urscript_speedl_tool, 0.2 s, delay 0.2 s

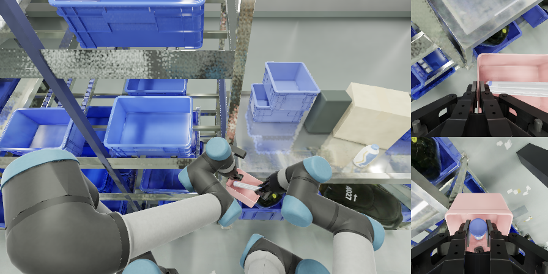R 219 747 383, -34 91 24, -60 -1 -80, 21. L 113 776 457, 26 95 20, 80 -9 -59, 3. Camera 946, 0 75 66, 100 0 0

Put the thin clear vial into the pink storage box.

speedl(in_tool([-0.001, 0.003, 0.009, 0.00, 0.00, 0.00]), a=5) # right
rq_move(255) # right
speedl(in_tool([0.000, 0.000, 0.000, 0.00, 0.00, 0.00]), a=5) # left
rq_move(255) # left
